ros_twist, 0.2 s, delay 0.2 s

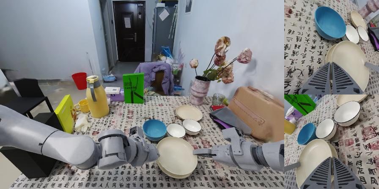R 221 -238 76, 51 44 -74, 1 -86 -50, 3. L 213 -46 68, 42 -45 -79, 0 -87 49, 3. Base. Camera -117 25 604, 86 0 -51, 0 -100 0

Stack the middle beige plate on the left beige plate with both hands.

right_twist: {linear: {x: -0.001, y: 0.001, z: -0.010}, angular: {x: 0.00, y: 0.00, z: 0.00}}
right_gripper: {position: 0.000}
left_twist: {linear: {x: 0.003, y: -0.003, z: -0.009}, angular: {x: -0.02, y: 0.00, z: 0.00}}
left_gripper: {position: 0.000}
cmd_vel: {linear: {x: 0.000, y: 0.000}, angular: {z: 0.00}}
